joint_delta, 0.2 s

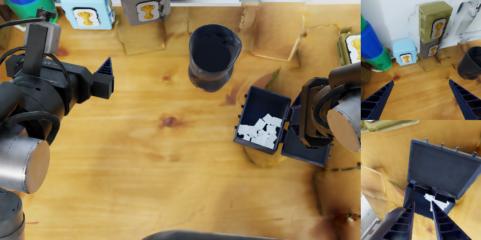R joints -30 -39 21 -104 -44 88 34, 404 -193 84, 24 10 -97, -97 -2 -24, 33. L joints -9 8 7 -137 14 84 92, 439 209 222, 79 -14 -59, -15 -99 3, 103. Camera 144 13 926, 27 2 -96, 8 -100 0

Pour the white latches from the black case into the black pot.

R457521478601456495482498
